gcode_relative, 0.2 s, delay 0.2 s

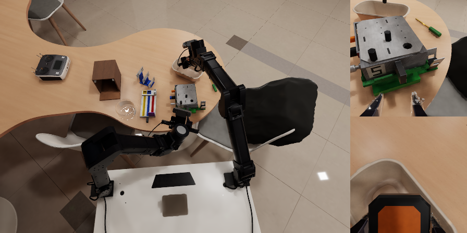R 632 -138 117, 68 17 -71, 25 -97 0, 54. L 286 -73 115, 86 -35 -36, -38 -92 -1, 28. Camera -139 -7 927, 47 -2 -88, -7 -100 -1

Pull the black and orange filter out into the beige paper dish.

T1 G91 G1 X0.0 Y0.0 Z0.0 A0.0 B0.0 C0.0 S13.5
T2 G91 G1 X0.0 Y0.0 Z0.0 A0.0 B0.0 C0.0 S28.3
